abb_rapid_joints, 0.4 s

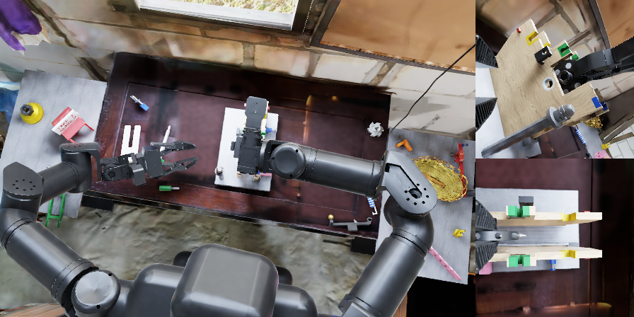R joints -87 -28 98 -112 -153 5 -78, 415 -2 200, 27 1 -96, 2 -100 -1, 10. L joints 116 118 61 -78 20 -55 8, 384 162 130, 39 -90 -21, -83 -24 -50, 31. Camera 148 -8 1376, 19 3 -98, 16 -99 0
T_ROB_R: MoveAbsJ [-86.9,-28.0,98.1,-111.5,-153.4,4.6,-78.3], vmax, fine, tool0;
T_ROB_R: g_MoveTo 10.1;
T_ROB_L: MoveAbsJ [116.4,117.6,61.1,-78.3,19.9,-54.5,7.9], vmax, fine, tool0;
T_ROB_L: g_MoveTo 30.8;

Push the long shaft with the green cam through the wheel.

T_ROB_R: MoveAbsJ [-87.8,-27.2,102.0,-111.0,-153.0,3.1,-75.5], vmax, fine, tool0;
T_ROB_R: g_MoveTo 0.0;
T_ROB_L: g_MoveTo 30.7;
